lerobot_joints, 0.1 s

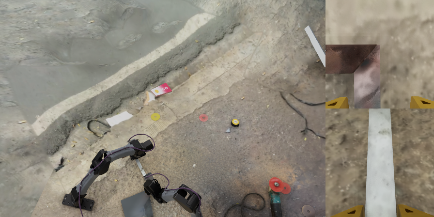R joints 69 108 49 14 22 18, 218 -11 29, 58 48 -65, 65 -76 3, 21. L joints -43 135 116 -66 -25 -82, 396 128 46, 34 27 -90, 65 -76 2, 43. Camera -558 -292 1995, 57 14 -81, 24 -97 0
{"right_j1.pos": 68.5, "right_j2.pos": 107.8, "right_j3.pos": 49.0, "right_j4.pos": 14.4, "right_j5.pos": 21.6, "right_j6.pos": 17.6, "right_grip.pos": 23, "left_j1.pos": -42.7, "left_j2.pos": 135.4, "left_j3.pos": 115.9, "left_j4.pos": -66.5, "left_j5.pos": -25.3, "left_j6.pos": -82.4, "left_grip.pos": 46}

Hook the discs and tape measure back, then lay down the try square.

{"right_j1.pos": 68.7, "right_j2.pos": 107.3, "right_j3.pos": 48.8, "right_j4.pos": 14.7, "right_j5.pos": 22.8, "right_j6.pos": 17.9, "right_grip.pos": 0, "left_j1.pos": -42.9, "left_j2.pos": 131.8, "left_j3.pos": 115.3, "left_j4.pos": -70.5, "left_j5.pos": -25.0, "left_j6.pos": -82.5, "left_grip.pos": 47}
